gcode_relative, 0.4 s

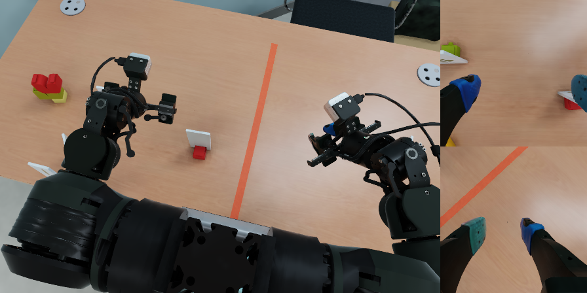R 314 -146 191, 49 47 -73, 69 -72 0, 32. L 324 240 168, 61 0 -79, 0 -100 0, 86. Camera -9 -5 797, 38 9 -92, 23 -97 0

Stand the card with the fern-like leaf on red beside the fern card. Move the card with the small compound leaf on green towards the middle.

T1 G91 G1 X-9.3 Y106.0 Z-9.8 A-2.0 B-0.6 C21.0 S33.7
T2 G91 G1 X13.8 Y72.2 Z-3.7 A0.2 B-1.6 C0.8 S85.8
